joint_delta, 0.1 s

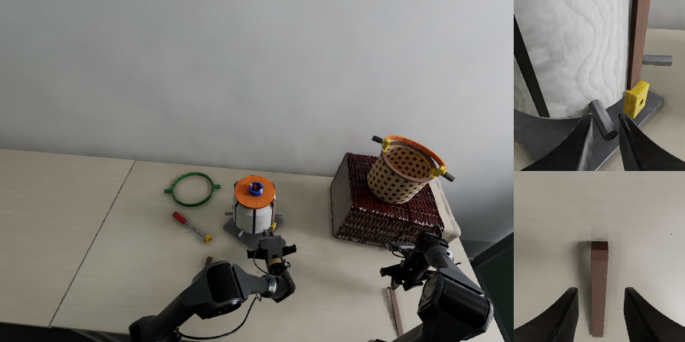R joints -26 99 -56 -7 60 -24, 222 -430 73, -18 0 -98, 1 -100 0, 32. L joints -66 130 -72 -94 -66 39, 357 0 79, 92 20 -34, 21 -98 0, 19. Camera -111 36 962, 66 2 -75, 6 -100 3

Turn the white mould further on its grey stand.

R500500500500500500501 L487490509490496500507
